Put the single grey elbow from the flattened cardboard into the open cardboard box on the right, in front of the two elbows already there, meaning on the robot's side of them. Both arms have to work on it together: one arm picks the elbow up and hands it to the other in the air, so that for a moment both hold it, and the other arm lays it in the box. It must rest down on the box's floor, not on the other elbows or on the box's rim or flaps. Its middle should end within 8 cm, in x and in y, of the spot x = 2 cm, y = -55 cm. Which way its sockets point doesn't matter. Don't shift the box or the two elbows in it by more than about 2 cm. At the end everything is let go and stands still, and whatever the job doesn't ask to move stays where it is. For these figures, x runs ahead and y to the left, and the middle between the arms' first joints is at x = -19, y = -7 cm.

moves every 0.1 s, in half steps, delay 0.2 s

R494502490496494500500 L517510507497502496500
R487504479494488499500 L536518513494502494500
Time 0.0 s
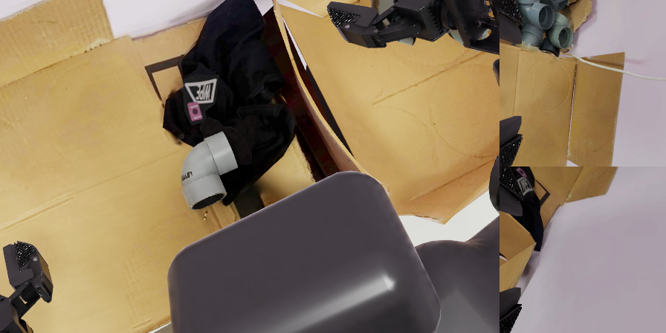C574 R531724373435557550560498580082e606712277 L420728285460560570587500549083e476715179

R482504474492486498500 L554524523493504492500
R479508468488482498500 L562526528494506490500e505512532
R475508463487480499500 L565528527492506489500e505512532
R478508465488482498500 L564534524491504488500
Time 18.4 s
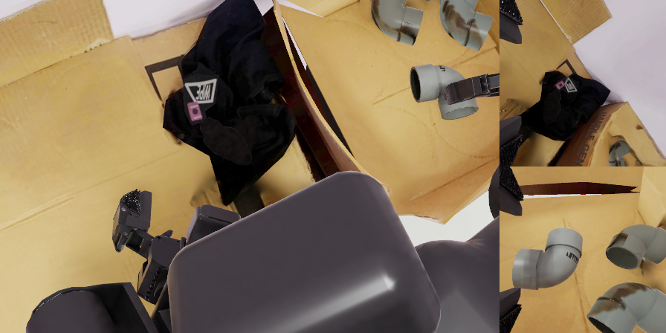C574 R582785355448585509584550523083e635682289 L482737306497565576593530478083e426700205

R487398499e508490477
R488416500e504492484
R489430503
R496462503
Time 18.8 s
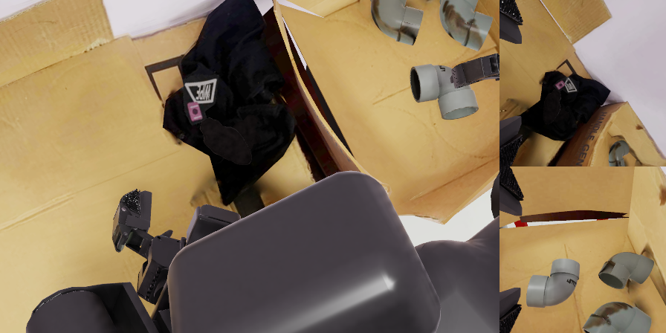C574 R579765354448585509584550523083e637678285 L482737306497565576593530478083e426700205

R501488503
hold
hold
hold
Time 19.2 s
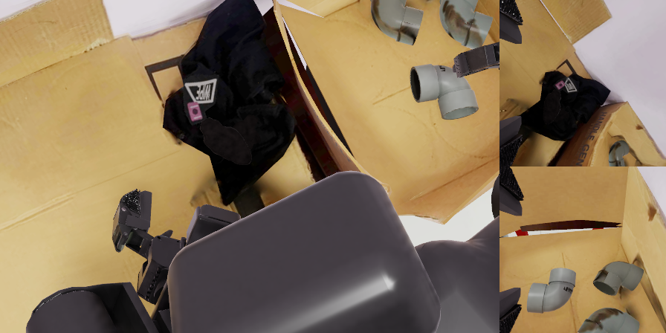C574 R579758354447584510584549523083e638676284 L482737306497565576593530478083e426700205

hold
hold
hold
hold
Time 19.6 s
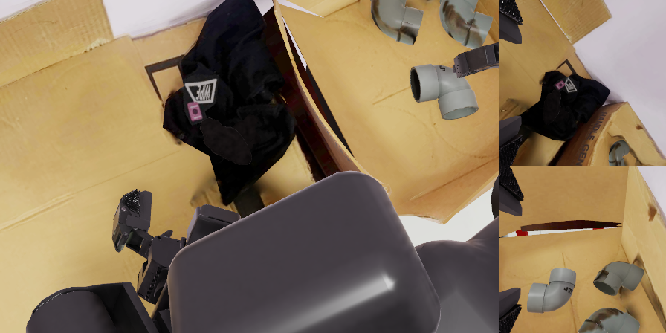C574 R579758354447584510584549523083e638676284 L482737306497565576593530478083e426700205

hold
hold
hold
hold
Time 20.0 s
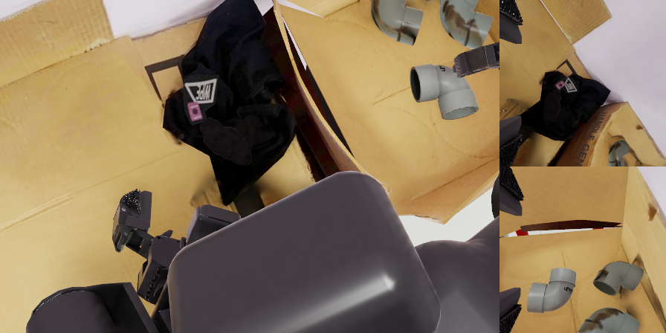C574 R579758354447585510584549523083e638676284 L482737306497565576593530478083e426700205

hold
hold
hold
hold
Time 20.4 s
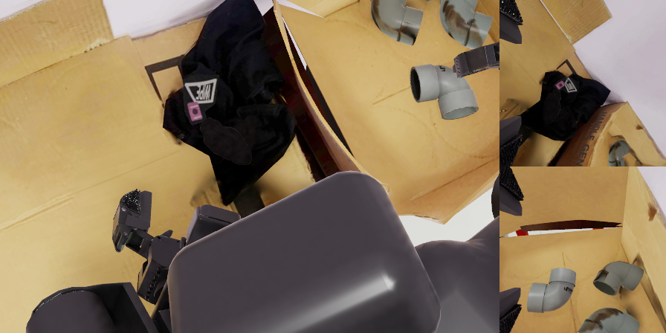C574 R579758354447585510584549523083e638676284 L482737306497565576593530478083e426700205

done
